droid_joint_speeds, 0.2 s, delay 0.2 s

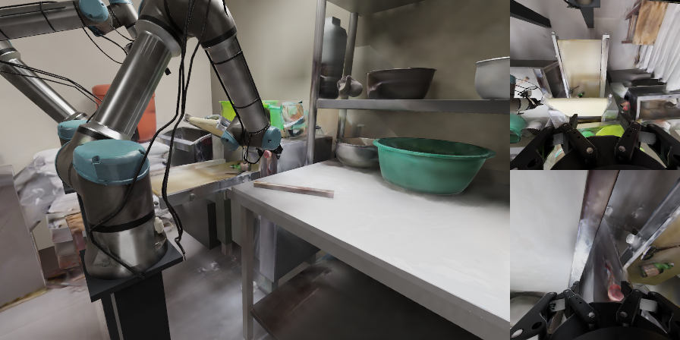R joints 99 -56 112 -188 -85 -6, 673 -40 127, 64 20 -74, -29 96 1, 87. L joints 71 -127 112 -104 -81 -17, 375 362 487, 50 0 -87, -1 100 -1, 88. Camera -78 -794 378, 63 72 -29, 75 -66 0

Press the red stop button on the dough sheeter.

[0.00, 0.01, -0.02, 0.00, 0.00, 0.00, 0.00, 0.00, 0.00, 0.00, 0.00, 0.00, 0.00, 0.00]
